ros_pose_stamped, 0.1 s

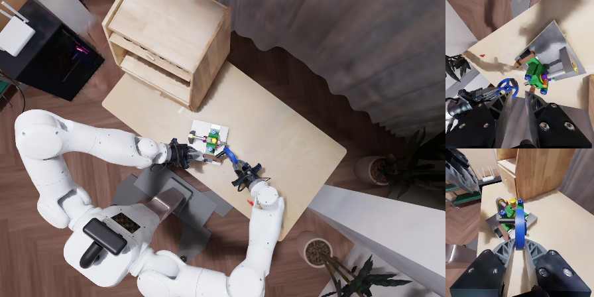R 454 -207 167, 17 72 -67, 94 -32 -11, 16. L 389 -30 213, 41 -52 -75, 41 84 -36, 21. Camera 429 -148 1280, 4 3 -100, 58 -81 0
right_pose: {position: {x: 0.4540, y: -0.2068, z: 0.1670}, orientation: {x: -0.756, y: -0.513, z: -0.298, w: 0.277}}
right_gripper: {position: 0.0158}
left_pose: {position: {x: 0.3892, y: -0.0299, z: 0.2132}, orientation: {x: 0.153, y: 0.922, z: -0.241, w: 0.261}}
left_gripper: {position: 0.0212}

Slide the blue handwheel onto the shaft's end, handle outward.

right_pose: {position: {x: 0.4568, y: -0.2104, z: 0.1674}, orientation: {x: -0.735, y: -0.557, z: -0.297, w: 0.247}}
right_gripper: {position: 0.0000}
left_pose: {position: {x: 0.3855, y: 0.0069, z: 0.2124}, orientation: {x: 0.151, y: 0.923, z: -0.253, w: 0.249}}
left_gripper: {position: 0.0215}
